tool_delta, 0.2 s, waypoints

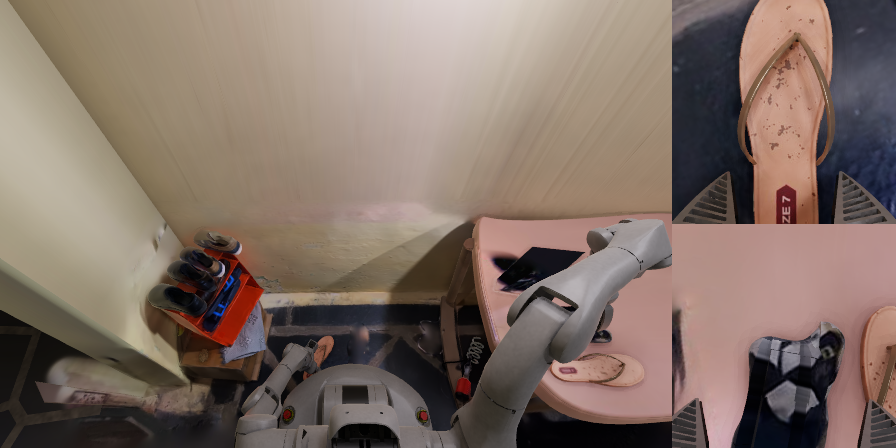R 690 838 403, 32 95 0, 15 -5 -99, 119. L -165 1618 480, 9 98 17, 88 0 -47, 78. Camera 1655, -2 75 66, 100 3 0

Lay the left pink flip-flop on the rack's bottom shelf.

R500500500500500500501 L501499506500500500502
